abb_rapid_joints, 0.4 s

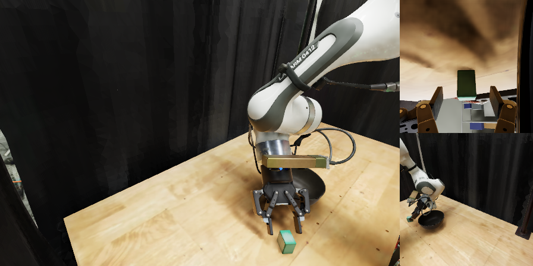R joints 6 38 6 -114 28 112 24, 403 205 36, -62 38 -69, -54 -84 2, 67. Camera 262 568 481, 71 -52 -48, -58 -82 2
MoveAbsJ [5.9,37.7,6.2,-113.8,28.0,111.9,24.1], vmax, fine, tool0;
g_MoveTo 66.8;

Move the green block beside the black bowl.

MoveAbsJ [6.2,37.2,6.8,-116.6,28.8,116.0,22.3], vmax, fine, tool0;
g_MoveTo 66.4;
